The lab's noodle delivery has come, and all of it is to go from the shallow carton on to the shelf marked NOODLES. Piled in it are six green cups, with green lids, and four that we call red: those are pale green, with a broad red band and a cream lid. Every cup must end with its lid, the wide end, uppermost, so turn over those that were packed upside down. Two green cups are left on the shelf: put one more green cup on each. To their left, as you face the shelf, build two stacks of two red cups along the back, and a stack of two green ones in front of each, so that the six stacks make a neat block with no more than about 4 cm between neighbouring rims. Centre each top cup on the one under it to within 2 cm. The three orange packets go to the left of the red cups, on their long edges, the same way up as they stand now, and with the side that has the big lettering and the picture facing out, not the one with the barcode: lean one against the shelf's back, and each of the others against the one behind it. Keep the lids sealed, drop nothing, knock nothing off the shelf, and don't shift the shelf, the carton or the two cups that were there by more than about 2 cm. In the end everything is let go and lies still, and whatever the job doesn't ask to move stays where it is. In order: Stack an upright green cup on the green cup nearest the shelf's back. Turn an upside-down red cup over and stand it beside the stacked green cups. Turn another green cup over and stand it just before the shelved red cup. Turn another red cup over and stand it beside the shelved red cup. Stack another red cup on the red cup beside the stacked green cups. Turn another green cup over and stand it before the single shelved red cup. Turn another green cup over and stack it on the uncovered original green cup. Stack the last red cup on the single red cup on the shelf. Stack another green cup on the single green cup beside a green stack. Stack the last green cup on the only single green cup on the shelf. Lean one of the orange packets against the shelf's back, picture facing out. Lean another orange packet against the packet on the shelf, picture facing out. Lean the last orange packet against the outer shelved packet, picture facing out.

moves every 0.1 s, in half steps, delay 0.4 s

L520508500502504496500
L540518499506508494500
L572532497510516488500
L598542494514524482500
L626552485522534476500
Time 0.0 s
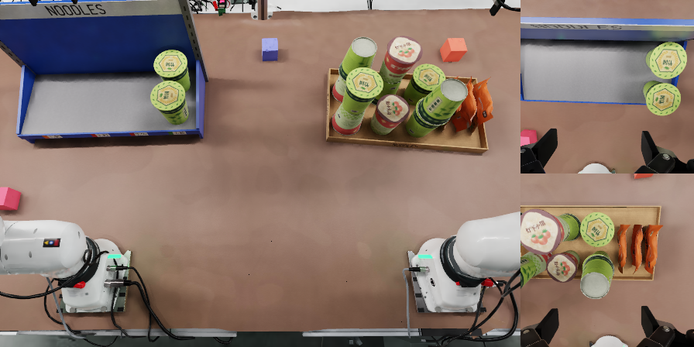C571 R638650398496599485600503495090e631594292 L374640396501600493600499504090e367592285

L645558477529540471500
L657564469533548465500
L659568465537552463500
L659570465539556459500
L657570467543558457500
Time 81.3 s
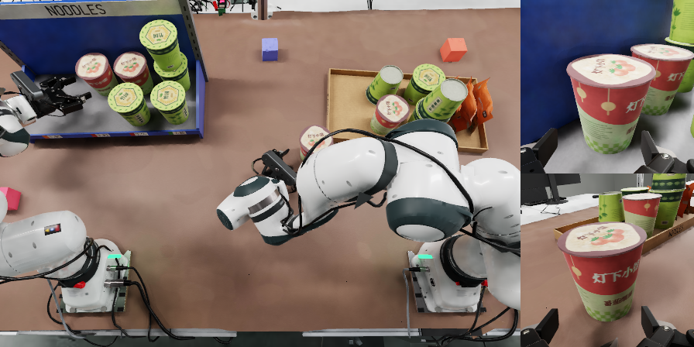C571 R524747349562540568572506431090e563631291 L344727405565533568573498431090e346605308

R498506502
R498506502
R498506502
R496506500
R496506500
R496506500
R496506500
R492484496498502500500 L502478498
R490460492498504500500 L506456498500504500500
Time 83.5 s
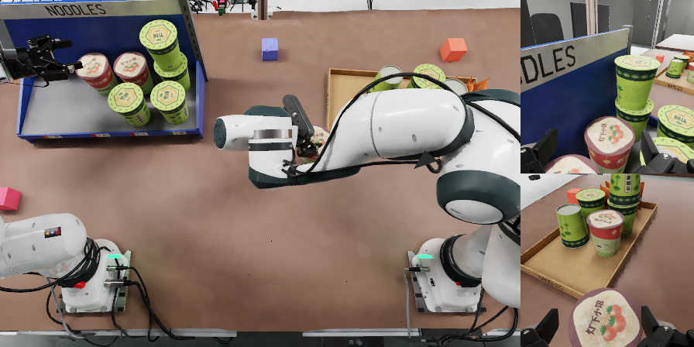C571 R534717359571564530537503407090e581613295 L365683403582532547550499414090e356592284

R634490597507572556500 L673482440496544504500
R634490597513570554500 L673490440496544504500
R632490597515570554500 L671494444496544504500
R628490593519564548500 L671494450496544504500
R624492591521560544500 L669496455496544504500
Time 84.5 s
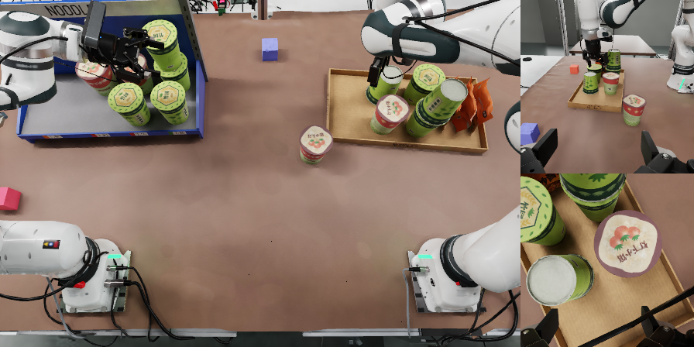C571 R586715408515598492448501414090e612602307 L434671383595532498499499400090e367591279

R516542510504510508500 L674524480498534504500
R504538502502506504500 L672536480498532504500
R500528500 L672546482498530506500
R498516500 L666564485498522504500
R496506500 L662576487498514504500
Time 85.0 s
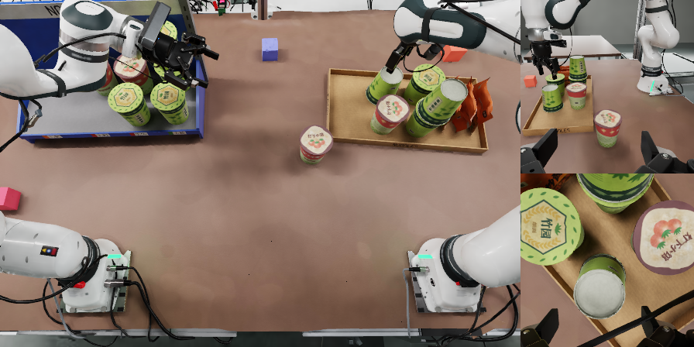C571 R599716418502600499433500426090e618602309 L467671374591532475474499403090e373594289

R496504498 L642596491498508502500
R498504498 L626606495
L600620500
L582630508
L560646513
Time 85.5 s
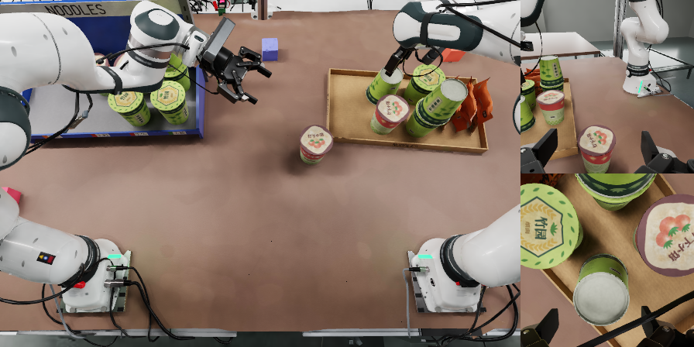C571 R599720419500600500431500427090e617603310 L499682367586534461460498408090e383602303

L546658517502498494500
L536662519500496492500
L534660519500496492500
L534642519500496492500
L534624521500496492500
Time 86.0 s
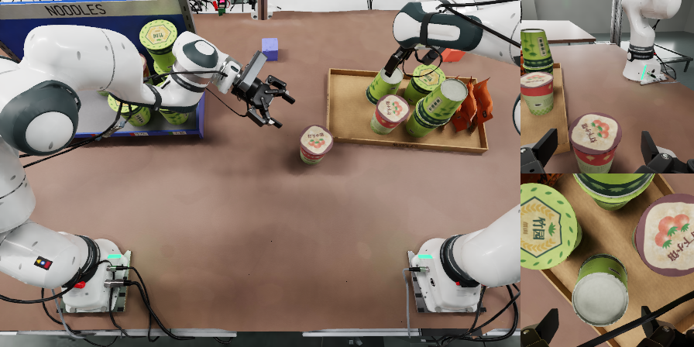C571 R599720418500600500431500428090e617603310 L514708363583536459457495410090e393614316

L542596517502494492500
L546576513502494492500
L554548507502494492500
L558528501502494494500
L548510505502494494500
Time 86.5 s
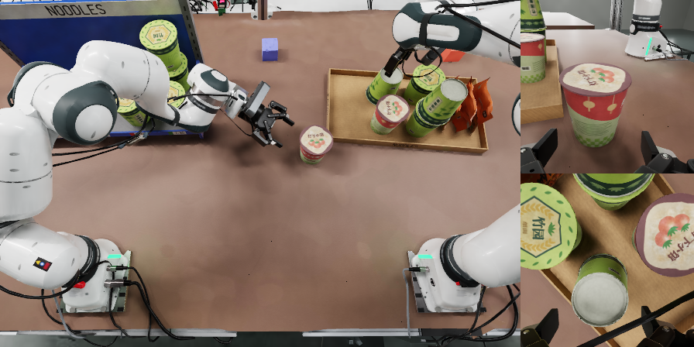C571 R599721418500600500431500427090e617603310 L516739362583536458457495410090e400631327

L536498509502494494500
L524490514502494494500
L516488518502494494500
L512488518500494494500
L512490516500494494500
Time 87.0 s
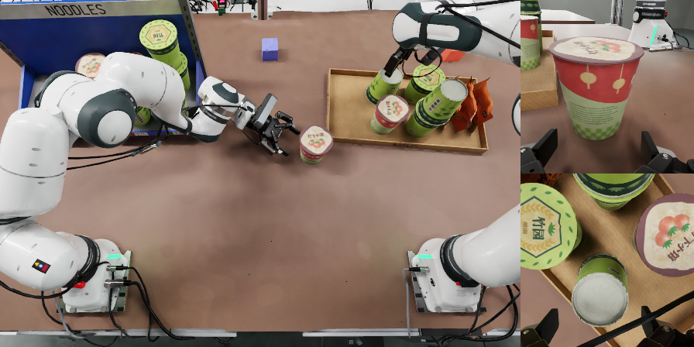C571 R599721418500600500431500427090e617603310 L522749361583536458457495410090e404641330

L510492512500496494500
L508496508
L504498506
hold
hold
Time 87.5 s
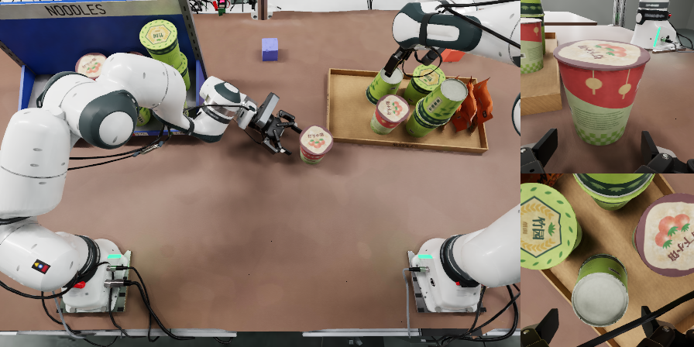C571 R599721418500600500431500427090e617603310 L524748362584535459458496409090e405641330

hold
hold
L500498496
hold
hold
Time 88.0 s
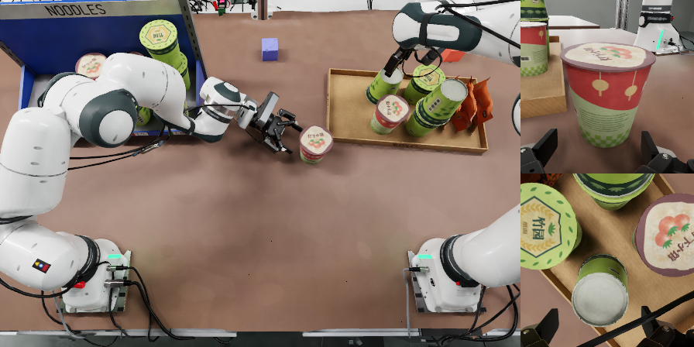C571 R599721418500600500431500427090e617603310 L524748363585534460459497409090e404642330

hold
R500516502 L516504490
R502534502 L532508485500504498500
R502552502 L548514477500504496500
R502560502 L554520477502506496500
R502552502 L548522483
R500542502 L542522487502504498500
R500532502 L534520491
R498524500 L528516493
R498520500 L524514494502502498500
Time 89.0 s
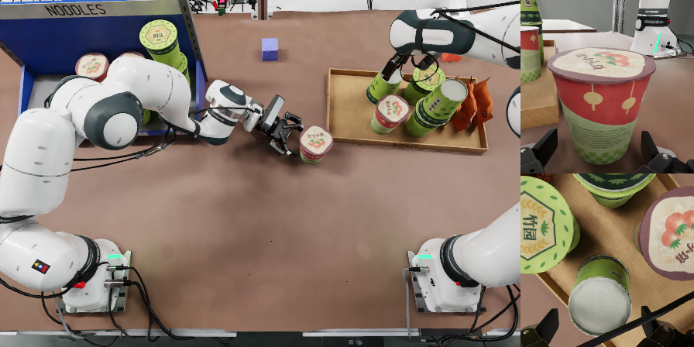C571 R599727418500600500431500428090e616604312 L530748359585531458457498410090e406645330

R498520498 L522514492
R498520498 L520514490
R498520498 L518514486500504500500
R496520498 L516512486
R496514500 L514510490
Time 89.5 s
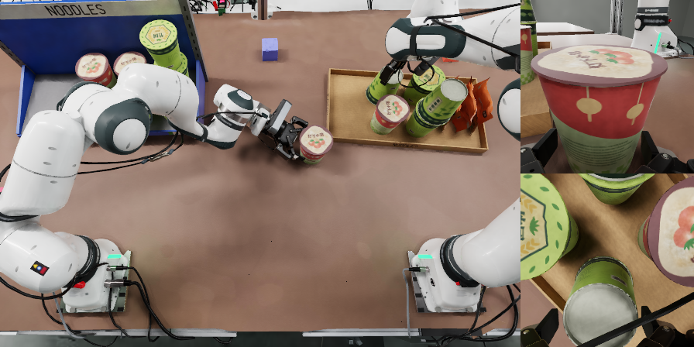C571 R600733419501600500430500428090e615606315 L535750357585530457456499410090e410649330

R496510500 L510508494
R496506500 L506506498
R496502500 L504506498
R496502500 L502506498
R496502500 L502506496
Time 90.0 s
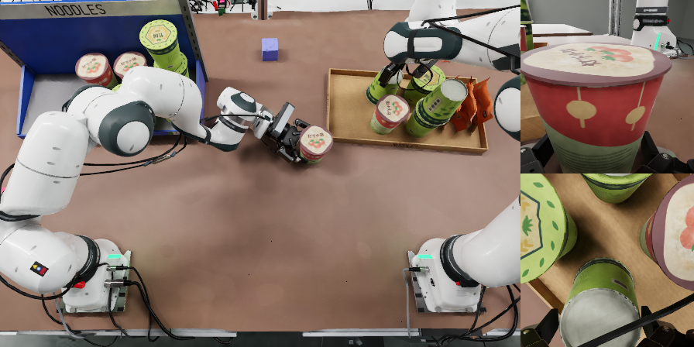C571 R600735419501600500430501429090e615607316 L538751355585529457455499411090e411651330

L502506496
L500506498
L498504500
L496504500
L496504500
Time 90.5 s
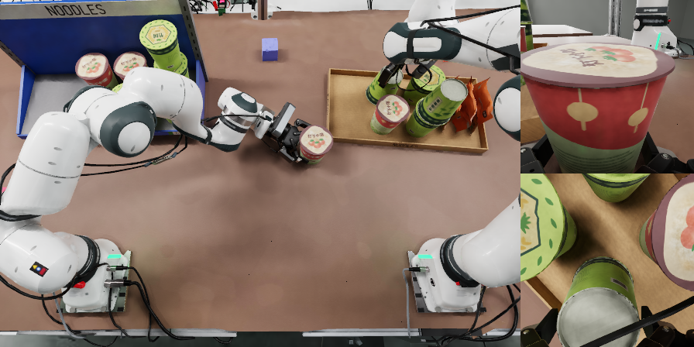C571 R599736419501600500431500428090e615608317 L538752355585529457455499411090e411652330

L496502500
L496502500
hold
hold
hold
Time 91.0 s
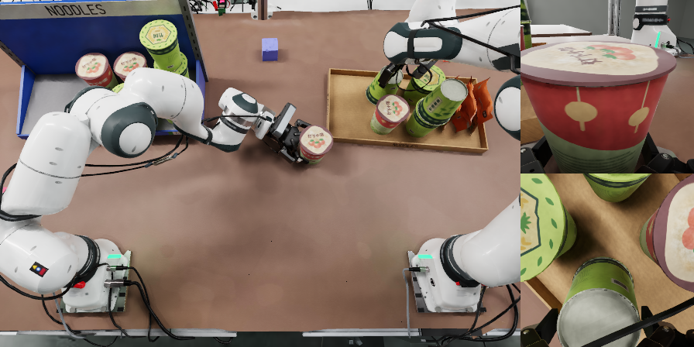C571 R600736419500600500431500427090e615608317 L539752355585529456454500411090e411652330

hold
L500498498500500500460
L500498500500500500460
L500498500500500500460
L498500498500500500460
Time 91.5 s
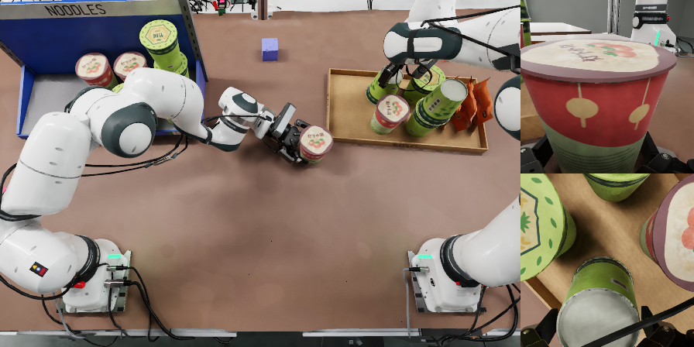C571 R599736419500600500431500427090e615608317 L538752355585530456454499411090e411652330

L498482498500500500460
L498462498500500500460
L492434492
L484408486
L459382461
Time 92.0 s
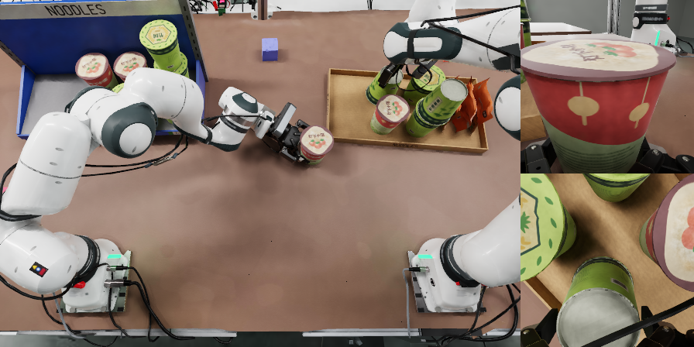C571 R599736419500600500431500427090e615608317 L538752355585530456454499411079e411652329

L433366439
L404350418
L384342408
L370342405
L360348407
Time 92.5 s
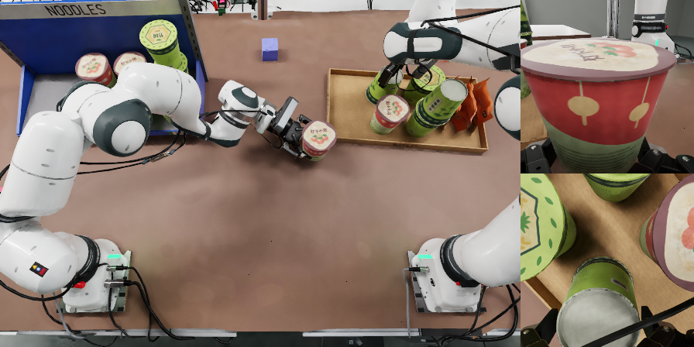C571 R599736419500600500431500427090e615608317 L538742355584530455453500412079e409644327

L346364421
L335380439502494498490
L321398464502488496490
L312412484502480496490
L306430504502472494490
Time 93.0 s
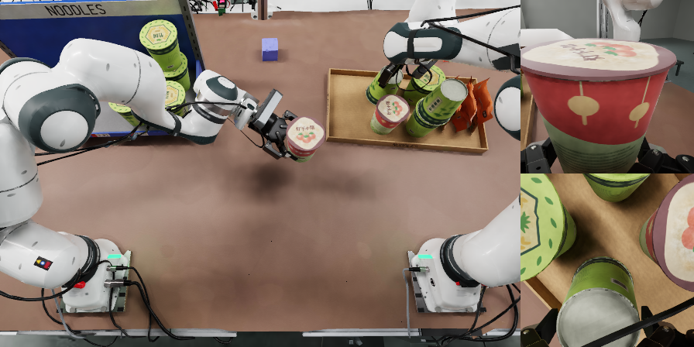C571 R599736419500600500431500427090e615608317 L522716342583531454452498412079e396617317

L304444518502464494490
L305458532504458492490
L311466540504454492490
L317472550506452492490
L323474558506450492490
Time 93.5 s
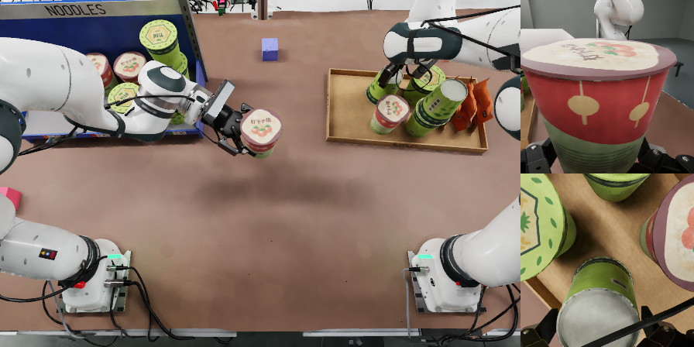C571 R599736419500600500431500427090e615608317 L495702339585532458456497410079e382599299

L329476568508448490490
L334476575508446490490
L340476585508446490490
L346476593508446490490
L354476607510446490490
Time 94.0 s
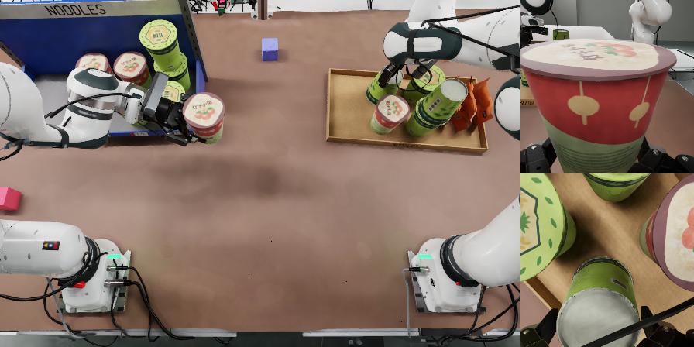C571 R599736419500600500431500427090e615608317 L458699350592533480480495402079e372591281

L360478617510446492490
L367482631510448494490
L375484645510450496490
L387488656508452496490
L393494664506456494490
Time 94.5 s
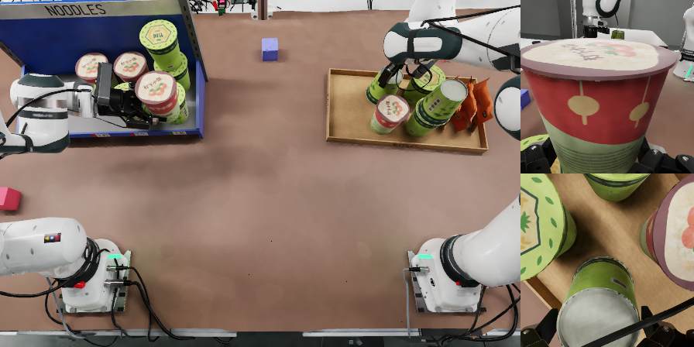C571 R599736419500600500431500427090e615608317 L424698369594533513516496401079e367590276

L407500652504462494490
L417502640504468494490
L431506621504474494490
L444508605504478494490
L460518585504482494490
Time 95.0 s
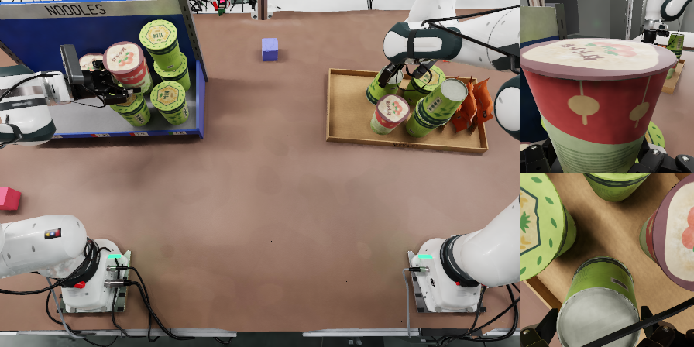C571 R599736419500600500431500427090e615608317 L400696392585533541543499410079e363591280

L473526569504484494490
L485530554504488494490
L491530542504490496490
L497526534506492496490
L499522530508494498490
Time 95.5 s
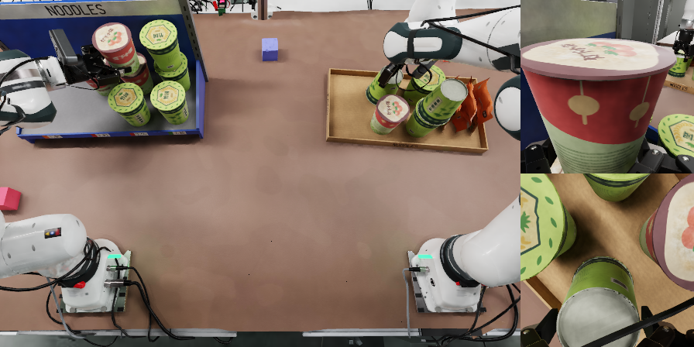C571 R599736419500600500431500427090e615608317 L390699410580532550554499416079e360594292

L501512526510494498490
L502504522510494498490
L502496520510494498490
L502494518510494498490
L502494516508494498490
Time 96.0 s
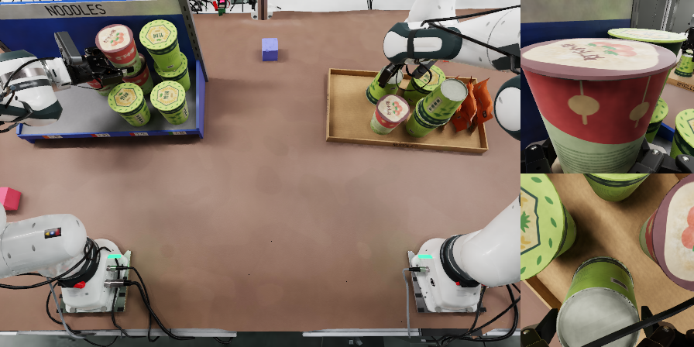C571 R599736419500600500431500427090e615608317 L389705414579532551555496417079e358597298

L502494516508494498490
L502496512508496498490
L500498508
L498500504
hold
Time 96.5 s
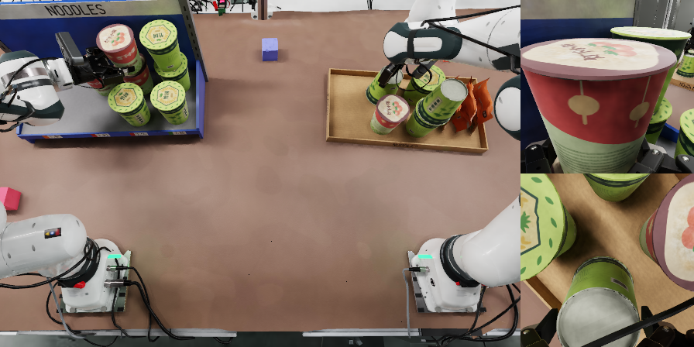C571 R599736419500600500431500427090e615608317 L389706415579531553556497417079e358598300

hold
L498496502
L498496500
hold
hold
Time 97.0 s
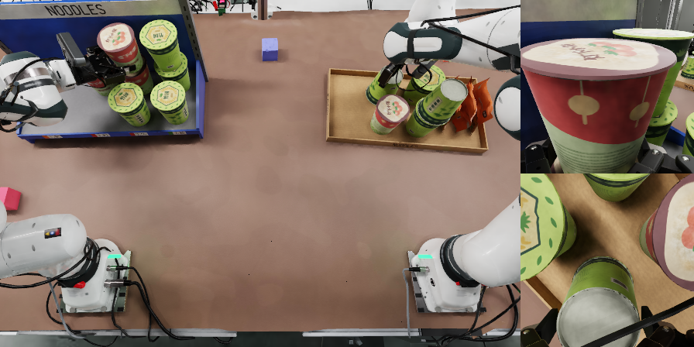C571 R599736419500600500431500427090e615608317 L389706417578529555557500418079e358598300

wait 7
L500500498498500500514
L500500498498500500511
L500500498498500500511
L500500498498500500507
L492502490498498502500
L486502482496496502500
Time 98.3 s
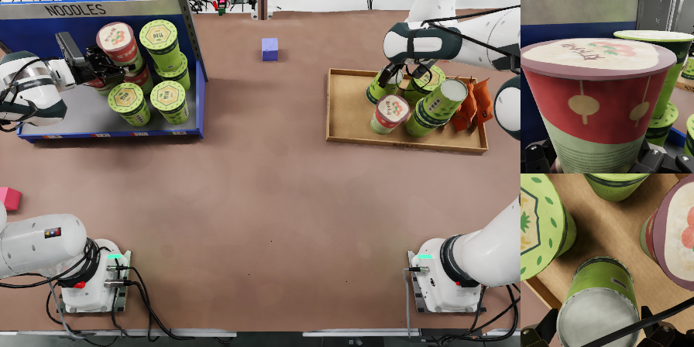C571 R599736419500600500431500428090e615608317 L389705417578529555557500418079e358598300

L473500469496494502500
L463500459496490502500
L449488451496488502500
L441474447498486504500
L439464447500486504500
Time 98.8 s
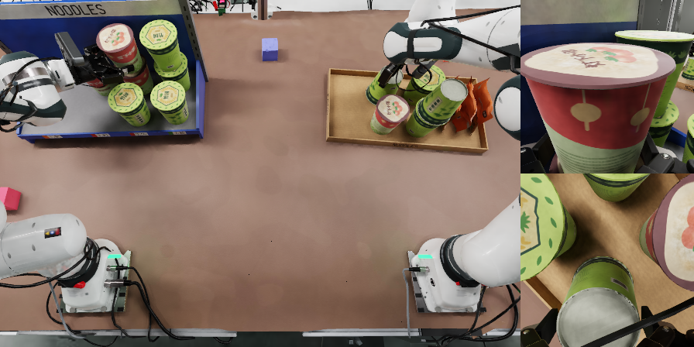C571 R599736419500600500431500428090e615608317 L388705417578529555558500418090e358598300

L445460449502486504500
L465470457502490502500
L483482466500494502500
L496492476
L500498482
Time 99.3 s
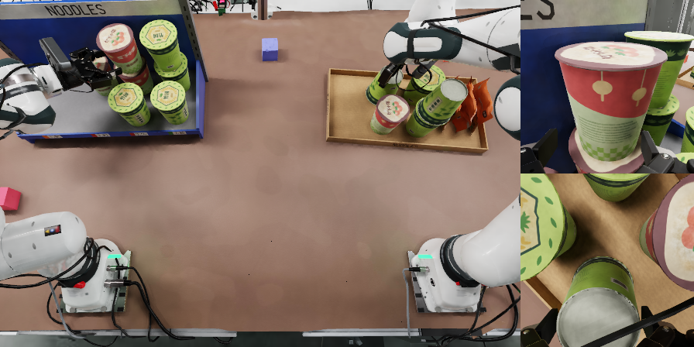C571 R599736419500600500431500428090e615608317 L378703412574530561564500423090e357596294

L500500486
L500500486
L498500488
L500498490
L502496494
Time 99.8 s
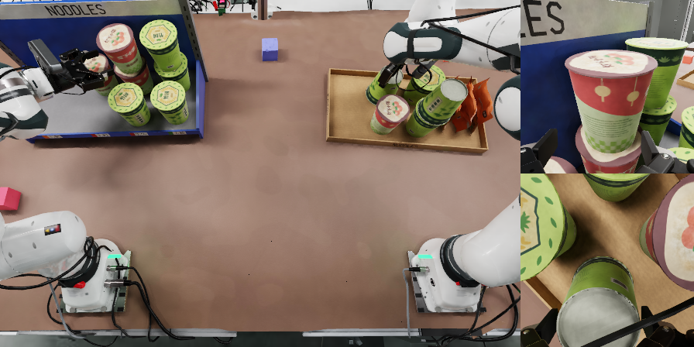C571 R599736419500600500431500428090e615608317 L375700409572529563566501425090e358594289

L502498498
hold
hold
L500504502
L500504502
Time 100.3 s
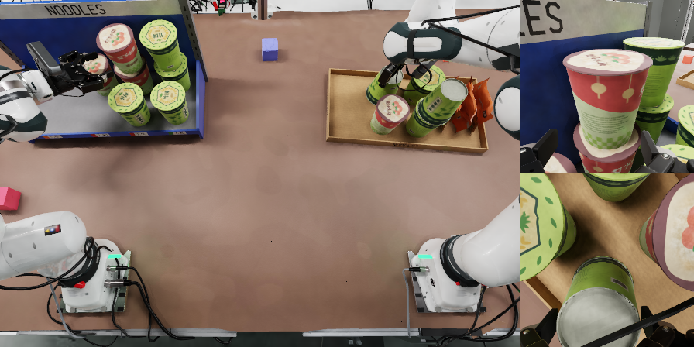C571 R599736419500600500431500428090e615608317 L375700407571530563566501425090e358593288

hold
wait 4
R500500500500500500460
R500500500500500500460
R500500500500500500460
R500500498498500500460
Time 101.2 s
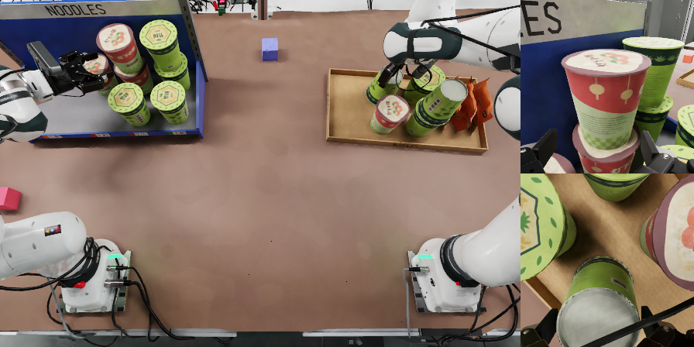C571 R599736419500600500431500428090e615608317 L375700407571530563566501425090e359593287

R500486498500500500460
R500470498500500500460
R498446498
R494424498
R476406488506488494490
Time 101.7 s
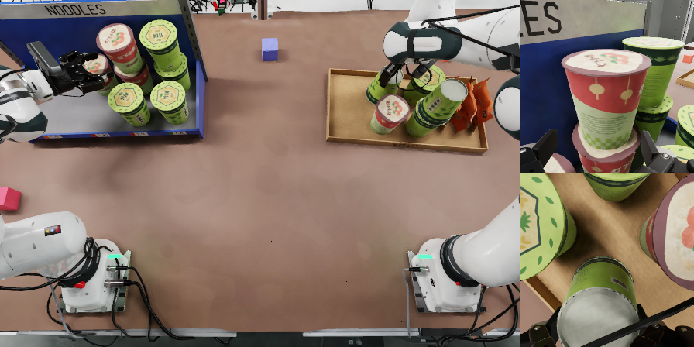C571 R599736419500600499431500428078e615608317 L375700407571530563566501425090e359593287

R460396479510478486490
R427392462519460474490 L506492490494500496500
R401392450523448466490 L514482478490500492500
R381394440529436459490 L525468461484502488500
R373398433533426455490 L535456443478502486500
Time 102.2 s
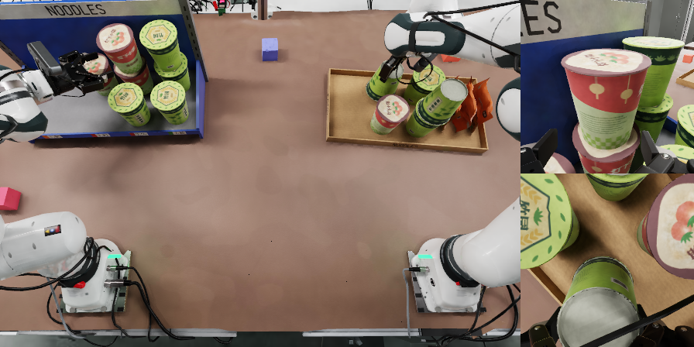C571 R597729420501600500433501426078e615606314 L375700407571530563566501425090e359593287

R375404433535420453490 L552440417470504479500
R381410436535418453490 L564430399463504475500
R389418440535418453490 L580424384451504469500
R393426444535418451490 L593424376443502465500
R393434446535416451490 L605434376437502465500
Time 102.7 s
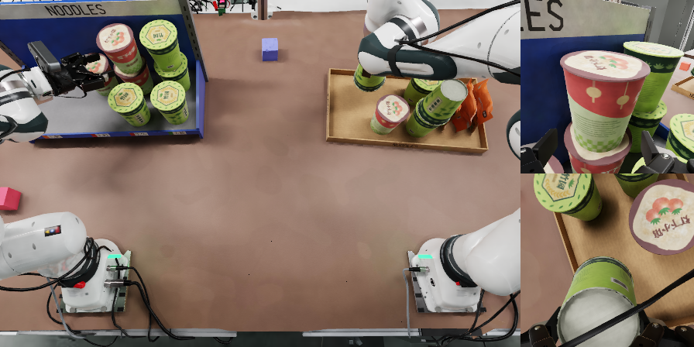C571 R576712415523595520468527409078e610600303 L377698405572530562567488427090e360592284

R391442446535416451490 L610444382433502467500
R389448446535416449490 L616462392429500469500
R387452444535416449490 L618474404427500470500
R385458444535416449490 L626488417423498472500
R383462444533416449490 L632496427421498474500
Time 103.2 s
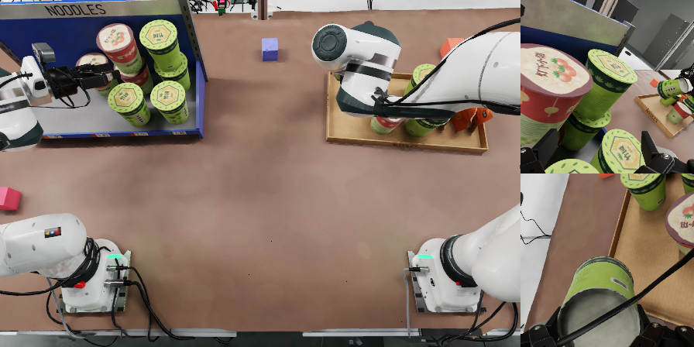C571 R553701408532579552522547415078e607597294 L390688392579532553561454436090e366589268

R381470444533416447490 L635502443418496478500
R375478445533414445490 L637502459420492482500
R365488445533414443490 L632498485426490484500
R357498445533414443490 L628492507432488487500
R349504443533416443490 L617494528442490489500
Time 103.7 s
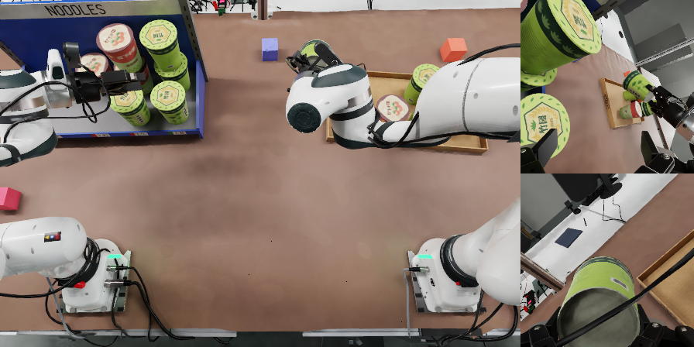C571 R527693400515552584578546458078e603597289 L417683376587535535545414475090e371590255

R345506443531418443490 L609500542448490489500
R351504447527426449490 L597508548458492491500
R357502453525434455490 L589512548464492491500
R377502459521446462490 L577514540472494493500
R393504464517456468490 L569514533478496496500
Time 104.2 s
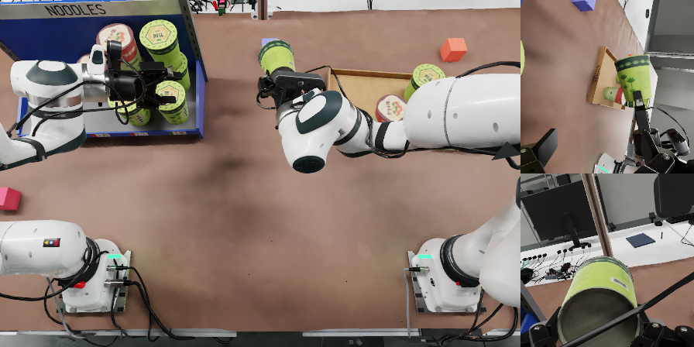C571 R502691391481531593597519513078e599599288 L441682371588541522537409519090e372590257

R411506466513464474490 L559512525486496496500
R421504470510470480490 L552512521494498498500
R444504477508478486490 L536506515
R464504481504484490490 L522502512
R480504486502488492490 L512496512
